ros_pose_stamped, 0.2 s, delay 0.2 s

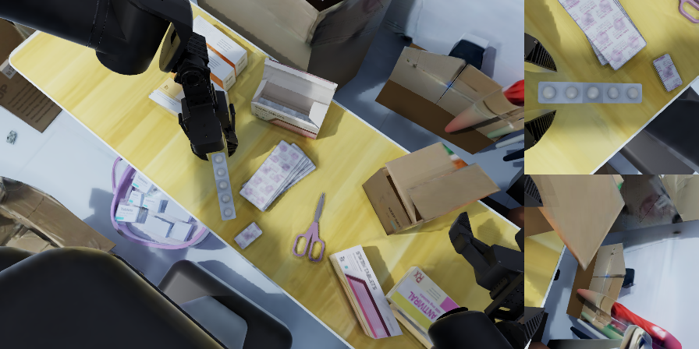R 477 -326 135, 77 24 -59, 29 -96 0, 94. L 339 174 61, -21 -21 -95, -70 72 0, 41. Camera 177 -41 756, 23 15 -96, 54 -84 0
right_pose: {position: {x: 0.4774, y: -0.3261, z: 0.1352}, orientation: {x: -0.881, y: -0.132, z: -0.450, w: 0.066}}
right_gripper: {position: 0.0944}
left_pose: {position: {x: 0.3388, y: 0.1745, z: 0.0609}, orientation: {x: 0.372, y: -0.916, z: 0.060, w: 0.141}}
left_gripper: {position: 0.0412}

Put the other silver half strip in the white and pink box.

left_pose: {position: {x: 0.3369, y: 0.1764, z: 0.0580}, orientation: {x: 0.371, y: -0.915, z: 0.057, w: 0.146}}
left_gripper: {position: 0.0423}
